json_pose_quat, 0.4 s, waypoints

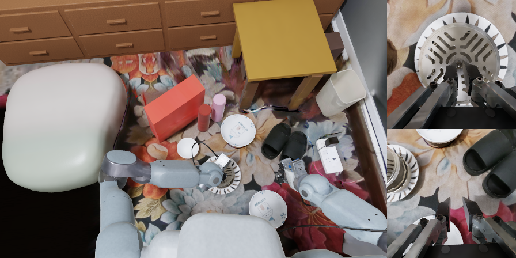R 389 -302 173, 38 18 -91, 43 -90 0, 20. L 391 -54 88, 28 -20 -94, -57 -82 1, 10. Camera 70 58 1453, 36 2 -93, 8 -100 1
{"right": {"position": [0.389, -0.302, 0.173], "rotation": [0.047, -0.952, -0.215, -0.212], "gripper": 0.020}, "left": {"position": [0.391, -0.054, 0.088], "rotation": [0.057, 0.939, -0.296, 0.165], "gripper": 0.010}}

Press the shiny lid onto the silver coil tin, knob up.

{"right": {"position": [0.389, -0.302, 0.174], "rotation": [0.049, -0.952, -0.215, -0.212], "gripper": 0.021}, "left": {"position": [0.390, -0.062, 0.072], "rotation": [0.063, 0.941, -0.289, 0.162], "gripper": 0.000}}
